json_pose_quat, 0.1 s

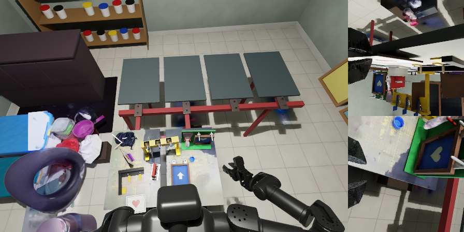R 314 -353 161, 55 17 -82, 30 -96 0, 31. L 60 301 11, 85 -50 -17, 15 -9 99, 7. Camera 66 -2 1351, 48 0 -88, -4 -100 -2
{"right": {"position": [0.314, -0.353, 0.161], "rotation": [0.046, -0.943, -0.142, -0.298], "gripper": 0.031}, "left": {"position": [0.060, 0.301, 0.011], "rotation": [0.560, 0.664, 0.379, 0.319], "gripper": 0.007}}

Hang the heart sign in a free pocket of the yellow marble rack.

{"left": {"position": [0.059, 0.302, 0.036], "rotation": [0.555, 0.669, 0.380, 0.317], "gripper": 0.000}}
